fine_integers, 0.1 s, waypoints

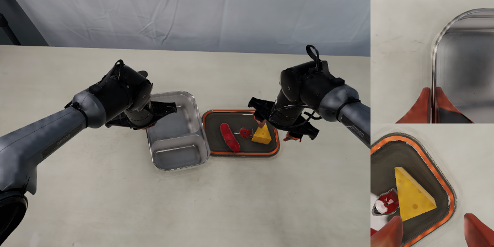R 380 -215 92, 9 -10 -99, -55 -84 3, 60. L 376 120 102, 23 3 -97, 28 -96 3, 4. Camera 64 2 648, 50 2 -86, 5 -100 0
38012,-21536,9190,29380,-8706,1828,5975,37591,12002,10215,30868,4517,3621,357

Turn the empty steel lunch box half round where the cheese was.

38010,-21541,9188,29378,-8636,1887,6008,37108,10377,10320,31011,1137,3181,0
